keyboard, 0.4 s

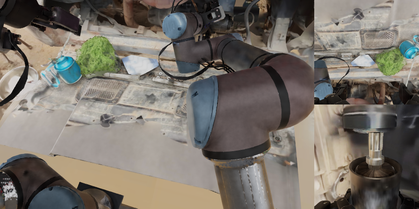R 145 684 721, 53 59 61, 17 -78 60, 71. L -267 341 389, 11 89 45, -96 -2 28, 87. Camera 765, -12 88 46, 99 13 0

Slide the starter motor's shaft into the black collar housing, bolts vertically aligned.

R> f1 x40
